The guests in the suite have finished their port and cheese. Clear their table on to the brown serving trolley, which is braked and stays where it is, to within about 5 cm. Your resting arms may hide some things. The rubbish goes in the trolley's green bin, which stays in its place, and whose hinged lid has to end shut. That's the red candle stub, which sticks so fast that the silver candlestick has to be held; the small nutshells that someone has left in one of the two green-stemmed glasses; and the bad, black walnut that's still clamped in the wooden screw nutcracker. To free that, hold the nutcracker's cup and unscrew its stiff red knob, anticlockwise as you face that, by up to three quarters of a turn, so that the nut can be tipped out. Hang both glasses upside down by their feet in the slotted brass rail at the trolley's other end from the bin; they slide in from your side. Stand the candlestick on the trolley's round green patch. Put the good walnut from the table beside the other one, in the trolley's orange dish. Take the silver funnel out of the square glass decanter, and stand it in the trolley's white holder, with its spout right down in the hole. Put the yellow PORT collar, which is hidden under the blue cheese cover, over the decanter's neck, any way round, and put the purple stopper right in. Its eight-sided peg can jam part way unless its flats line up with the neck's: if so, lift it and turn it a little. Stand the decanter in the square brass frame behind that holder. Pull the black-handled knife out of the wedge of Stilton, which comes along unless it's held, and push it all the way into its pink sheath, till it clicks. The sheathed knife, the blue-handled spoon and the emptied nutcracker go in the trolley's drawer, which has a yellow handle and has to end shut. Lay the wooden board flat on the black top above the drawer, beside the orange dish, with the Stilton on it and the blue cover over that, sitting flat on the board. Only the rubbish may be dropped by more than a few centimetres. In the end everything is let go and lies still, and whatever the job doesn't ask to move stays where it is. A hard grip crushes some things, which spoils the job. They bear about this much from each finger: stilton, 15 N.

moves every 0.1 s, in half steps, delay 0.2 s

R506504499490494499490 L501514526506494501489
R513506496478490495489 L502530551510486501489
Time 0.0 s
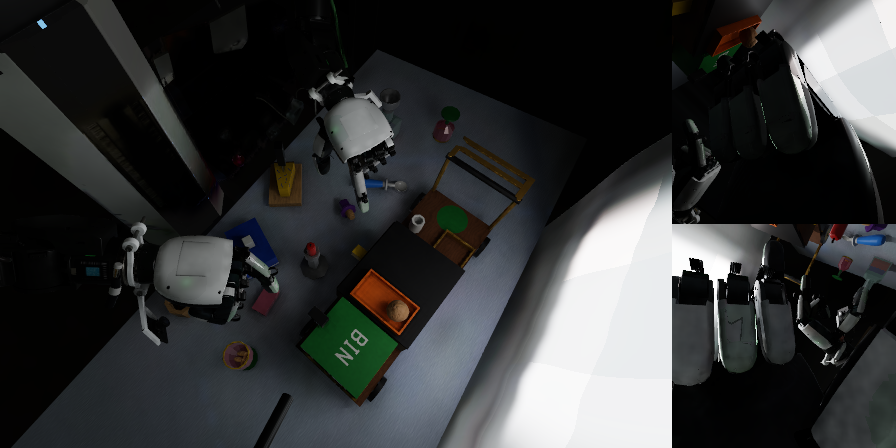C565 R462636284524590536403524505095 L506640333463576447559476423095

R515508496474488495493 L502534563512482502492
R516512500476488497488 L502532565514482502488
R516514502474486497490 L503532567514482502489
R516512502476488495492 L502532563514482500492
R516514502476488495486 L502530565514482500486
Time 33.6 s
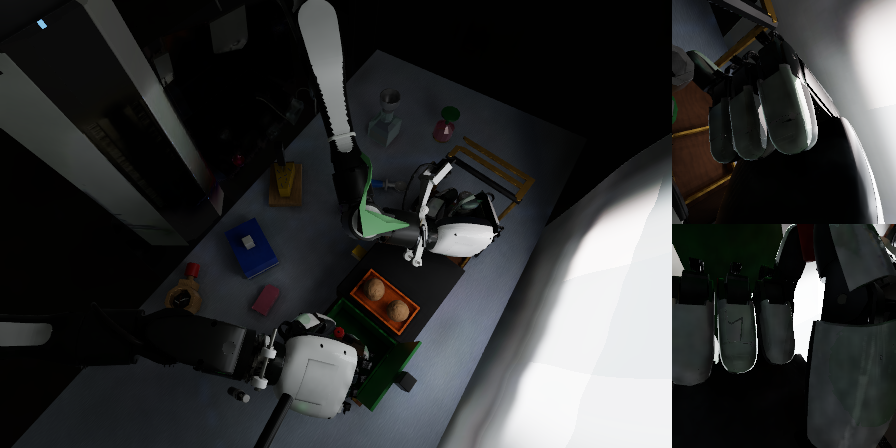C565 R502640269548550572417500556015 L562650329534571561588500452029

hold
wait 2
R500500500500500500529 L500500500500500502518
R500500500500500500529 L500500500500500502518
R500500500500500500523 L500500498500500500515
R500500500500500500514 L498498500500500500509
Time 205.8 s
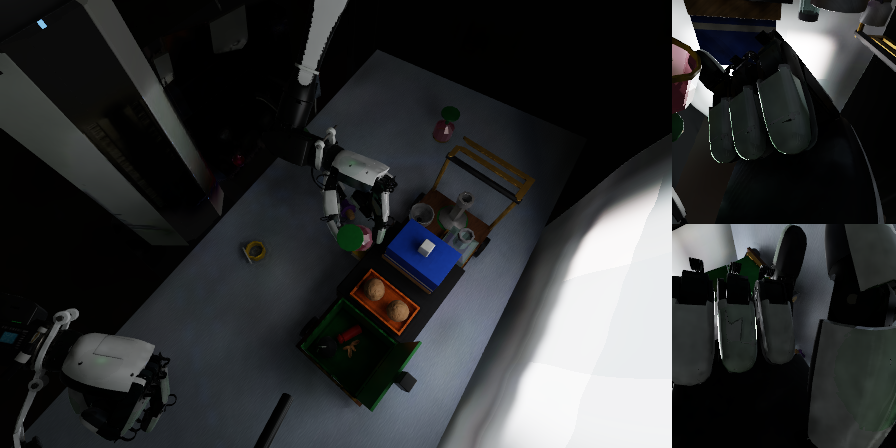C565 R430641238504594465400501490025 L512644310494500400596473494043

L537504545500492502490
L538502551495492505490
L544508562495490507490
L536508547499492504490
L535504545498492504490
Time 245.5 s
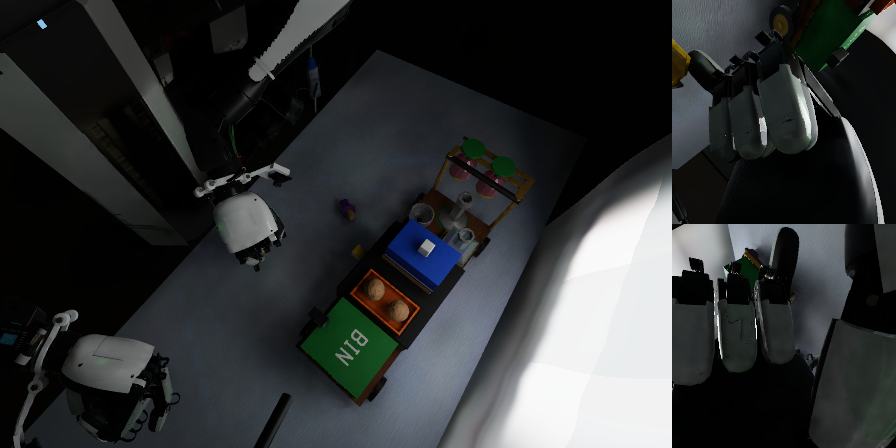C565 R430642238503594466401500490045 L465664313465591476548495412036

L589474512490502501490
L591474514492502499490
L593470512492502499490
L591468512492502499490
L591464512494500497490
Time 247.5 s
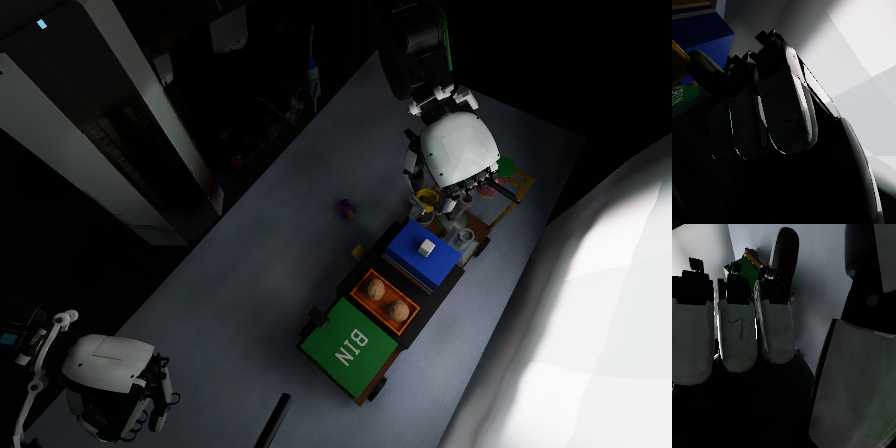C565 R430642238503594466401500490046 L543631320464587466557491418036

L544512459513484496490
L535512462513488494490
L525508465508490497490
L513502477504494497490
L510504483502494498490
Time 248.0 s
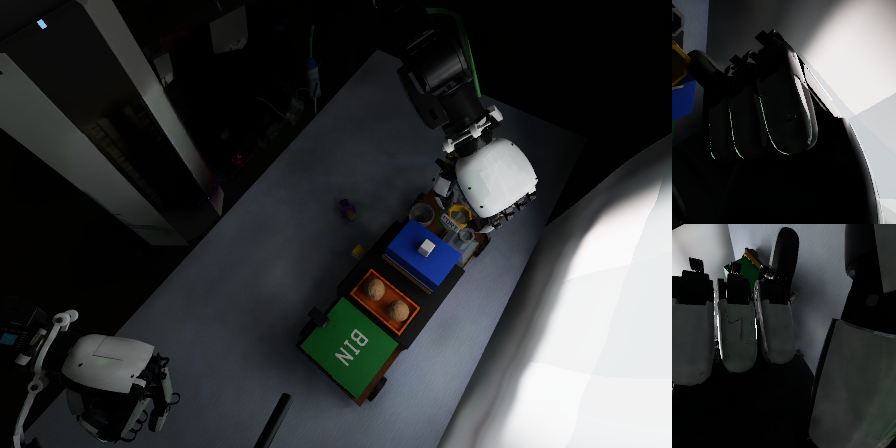C565 R430642238503594466401500490046 L554634313472592472566497425036

L510508485504494499490
L510510485504494497490
L508510485504494497490
L506510487504494497490
L506510489504494499490
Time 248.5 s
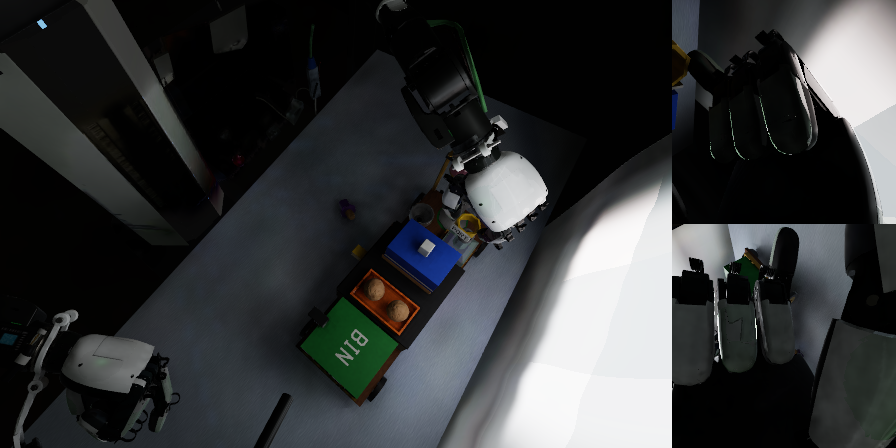C565 R430642238503594466401500490046 L557636310475593472571498429036

L507510489504496499490
L505506491
L501502494
L499500496
hold
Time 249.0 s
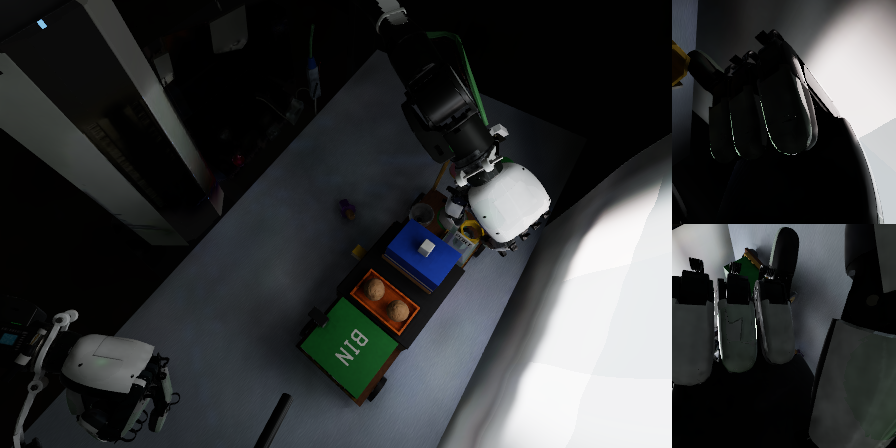C565 R430642238503594466401500490046 L559638309477594474573499432036

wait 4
L500500500500498500490
L500502502502496500490
L500508502
L498514500
L498514500
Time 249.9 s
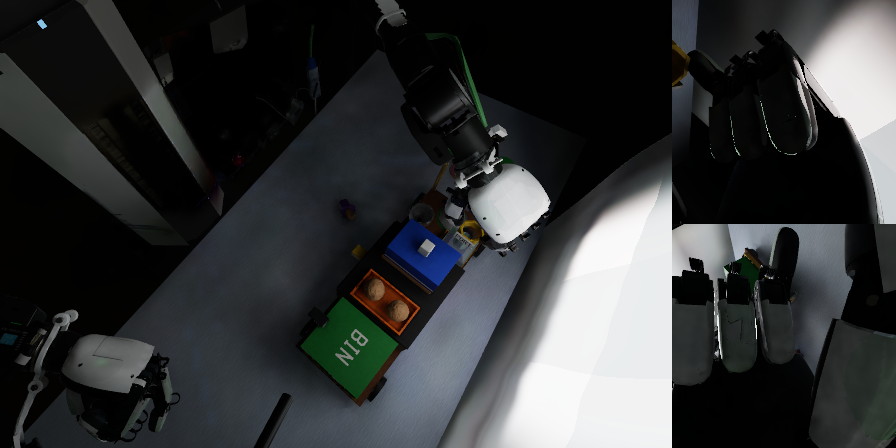C565 R430642238503594466401500490046 L559638309477594474574500433036

L500516500
L500514500
L500514500
L498516500
L500500500
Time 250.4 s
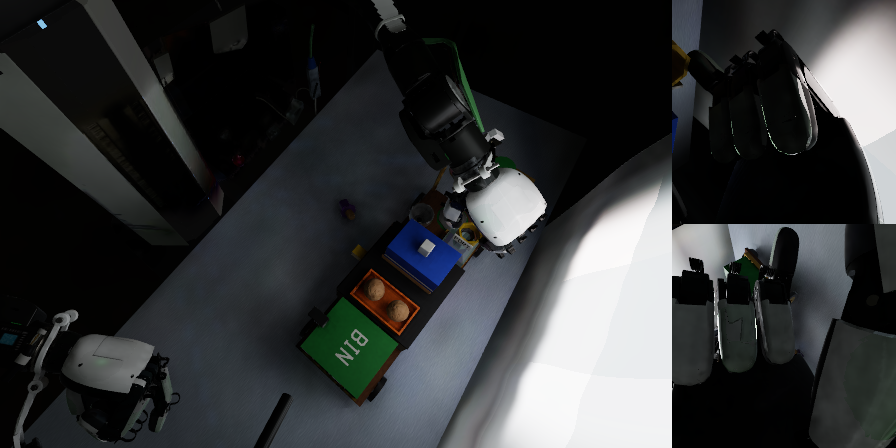C565 R430642238503594466401500490046 L559640309478594474574499433036

L500500500500500500490
hold
hold
hold
L500494498
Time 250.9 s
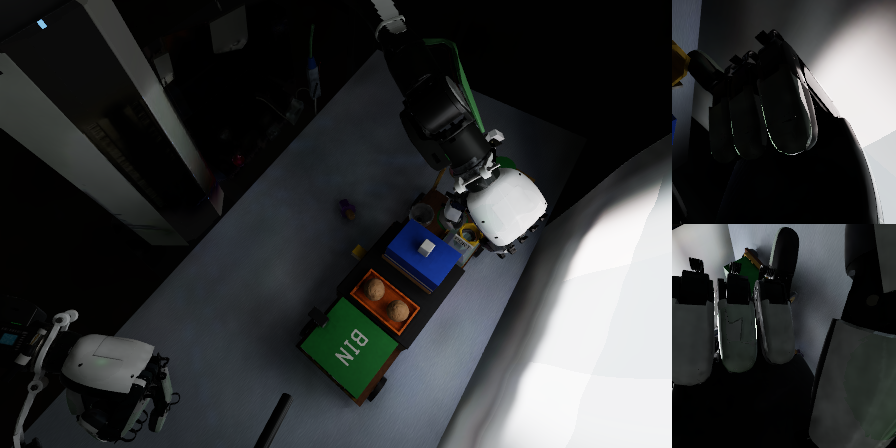C565 R430642238503594466401500490046 L559641309478594474575499434036

L500488498
L500490500
L500492500
hold
hold
hold
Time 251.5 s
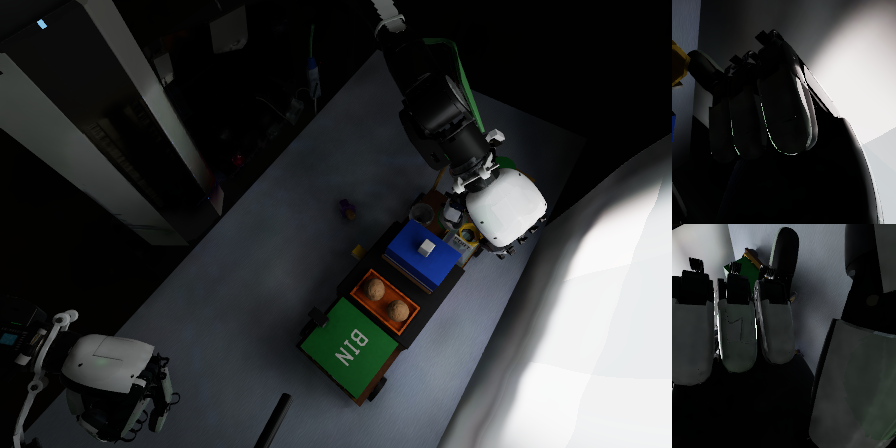C565 R430642238503594466401500490046 L559640308478594474574499433036

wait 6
L498500502502502500490
L496500503504506501490
L496506501
L500512500
L500512500
L500516502
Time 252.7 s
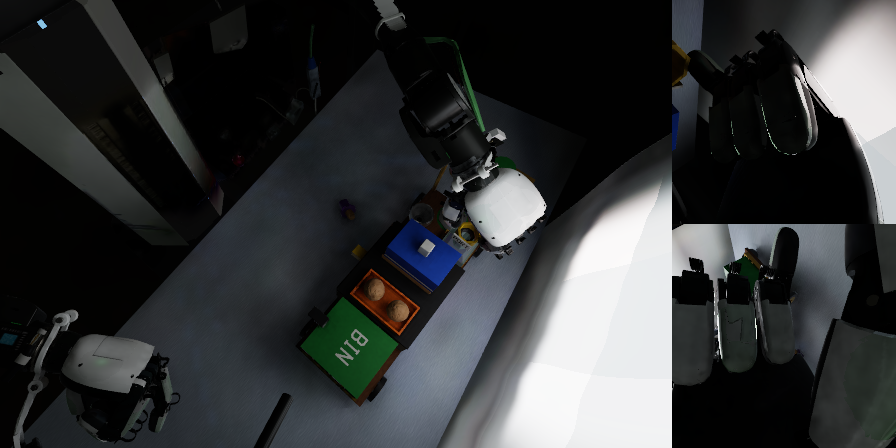C565 R430642238503594466401500490046 L558640308477594475573500431036

L500518502
L499518504
L500500500500500500490
L500500500
hold
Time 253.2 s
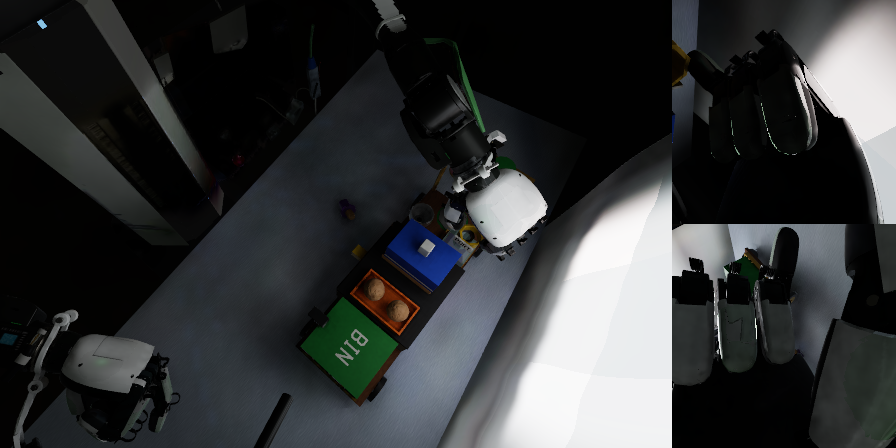C565 R430642238503594466401500490046 L559640308478594474573498431036

hold
L500504502
L500498502
L500490500
L500492500
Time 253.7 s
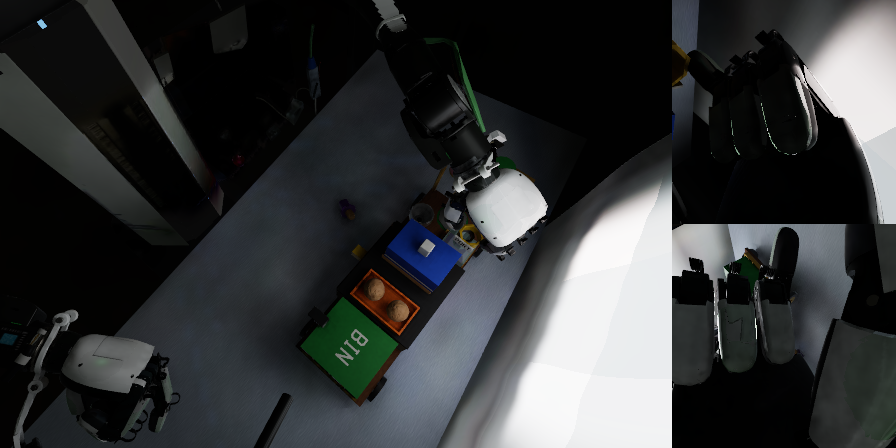C565 R430642238503594466401500490046 L559640308478594474573498431036

L500496498
hold
hold
L494498503
L489498507500502502490
L491500505
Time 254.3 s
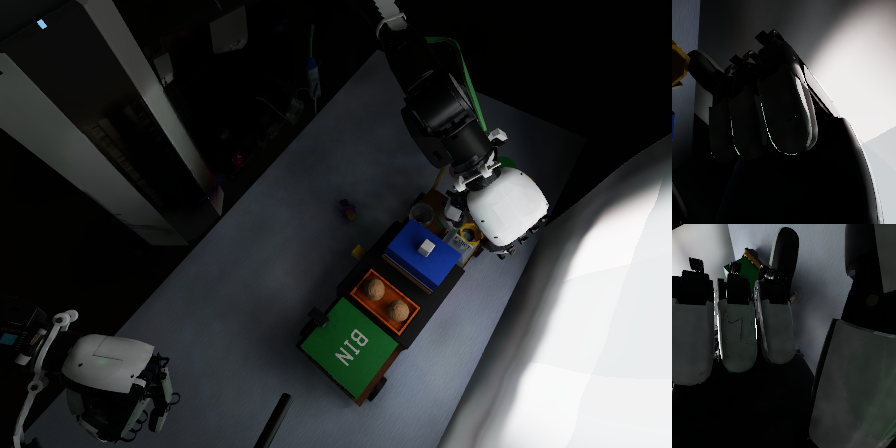C565 R430642238503594466401500490046 L558640308477594474573499432036

L499504504
L503510504
L502510502
L502514502
L502518502
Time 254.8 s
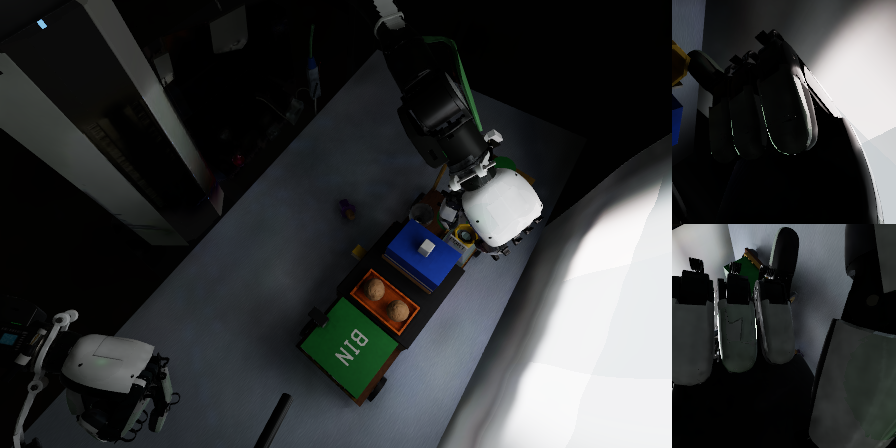C565 R430642238503594466401500490046 L557640308476593474572499431036

L500500500
L500500500500500500490
hold
hold
hold
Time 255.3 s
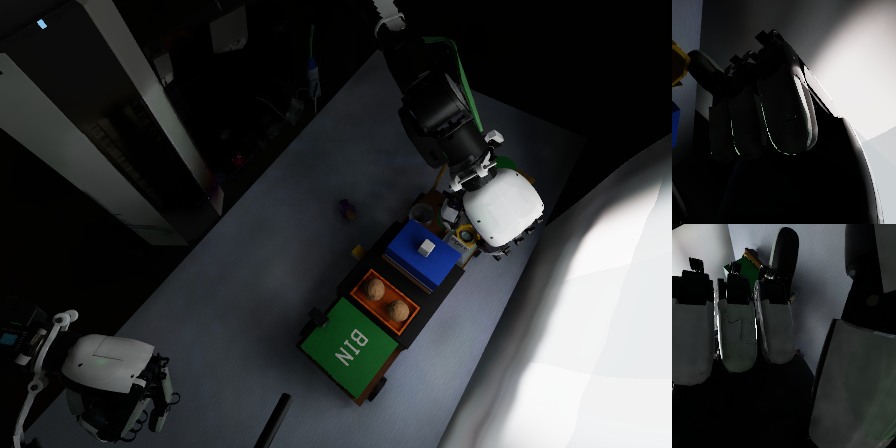C565 R430642238503594466401500490046 L557640308476593473573498431036

L500496500
L500490500
L500490500
L500494500
hold
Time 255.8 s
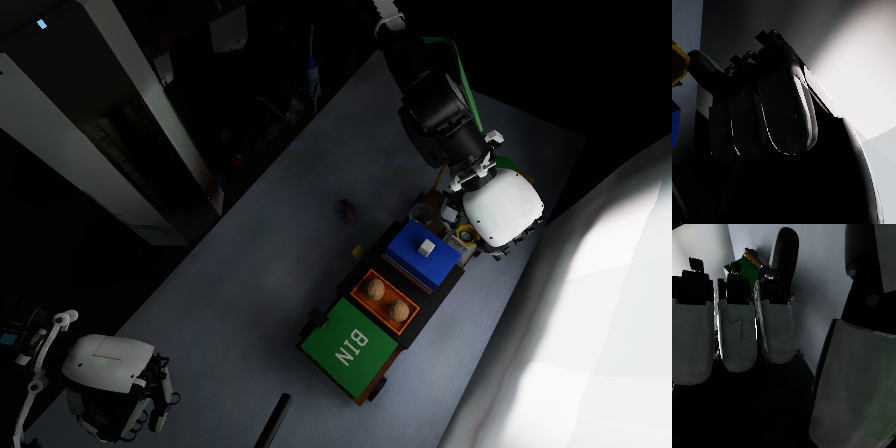C565 R430642238503594466401500490046 L557640308476593474572499431036

hold
hold
hold
hold
hold
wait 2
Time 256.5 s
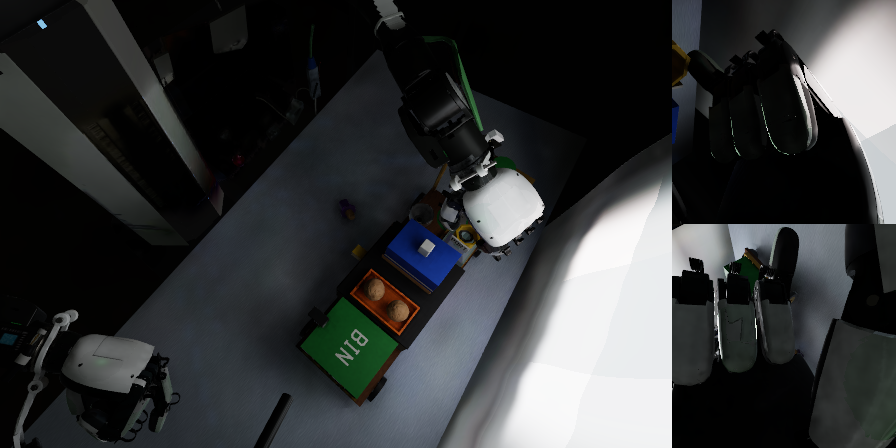C565 R430642238503594466401500490046 L557639308476593473572499431036

L503500504502500500490
L509500509504500499490
L509500509
L507506505
L504512502
L502512500
L500516500
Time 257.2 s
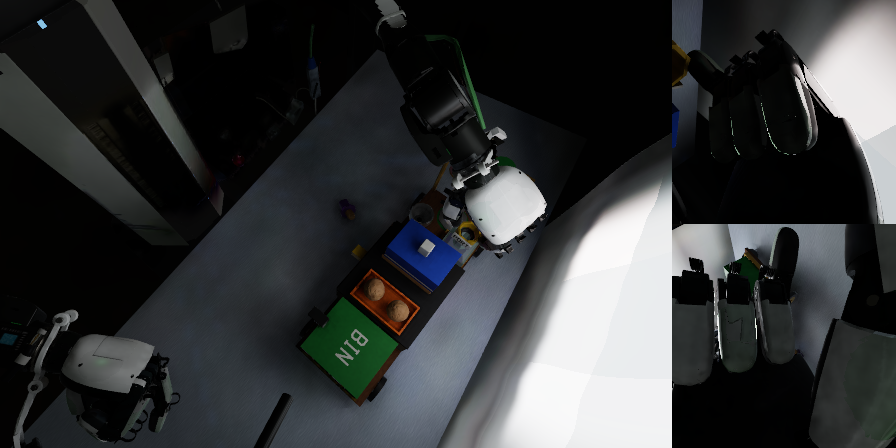C565 R430642238503594466401500490046 L558639309476594474572499431036

L500518500
L500514500
L498514498
L498516498
L498516500
